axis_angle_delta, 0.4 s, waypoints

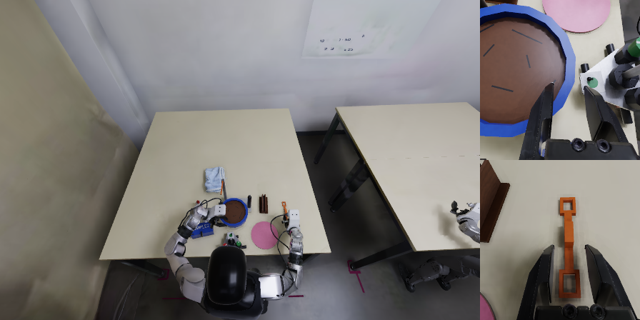R 351 -290 28, 87 4 -49, 3 -100 -1, 30. L 287 47 105, -5 -71 -70, -100 5 2, 30. Camera -65 -41 1072, 62 1 -79, 0 -100 -2

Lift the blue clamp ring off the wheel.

right position: 0.0 0.0 0.0; gripper: 3.0
left position: -0.4 -2.8 -2.4; rotation: 0.82 -0.57 -0.10 2.1; gripper: 3.0
